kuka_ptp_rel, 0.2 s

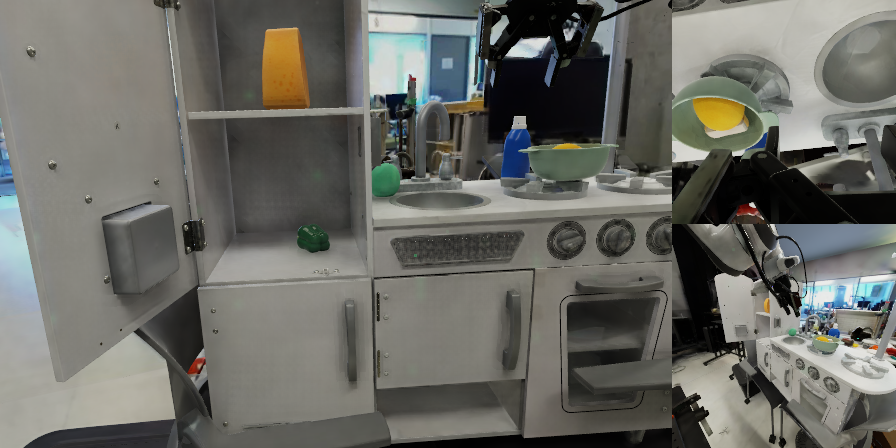R joints -19 20 19 -106 -31 148 44, 734 -41 265, 46 -17 -87, 39 92 2, 70. Camera 207 406 231, 92 -30 -24, -32 -95 -4

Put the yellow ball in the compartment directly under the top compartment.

PTP_REL {A1 -1.60, A2 3.01, A3 0.18, A4 4.40, A5 2.69, A6 -3.68, A7 -4.14}
GRIP(70.1)
